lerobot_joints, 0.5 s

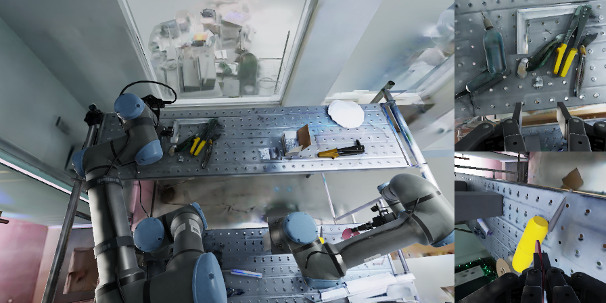R joints -162 -160 -81 -80 96 -86, 36 -737 176, -13 77 -63, 10 -62 -78, 4. L joints -70 -58 -122 -75 83 24, 366 241 750, 28 -3 -96, -9 -100 0, 42. Camera -117 -4 1531, 46 -2 -89, -4 -100 0
{"right_j1.pos": -162.3, "right_j2.pos": -160.0, "right_j3.pos": -81.3, "right_j4.pos": -79.6, "right_j5.pos": 96.5, "right_j6.pos": -85.6, "right_grip.pos": 4, "left_j1.pos": -70.0, "left_j2.pos": -58.4, "left_j3.pos": -122.0, "left_j4.pos": -74.9, "left_j5.pos": 83.4, "left_j6.pos": 23.7, "left_grip.pos": 48}

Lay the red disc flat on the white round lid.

{"right_j1.pos": -165.3, "right_j2.pos": -143.5, "right_j3.pos": -89.4, "right_j4.pos": -85.0, "right_j5.pos": 101.3, "right_j6.pos": -80.3, "right_grip.pos": 0, "left_j1.pos": -70.0, "left_j2.pos": -58.4, "left_j3.pos": -122.0, "left_j4.pos": -74.9, "left_j5.pos": 83.4, "left_j6.pos": 23.7, "left_grip.pos": 48}
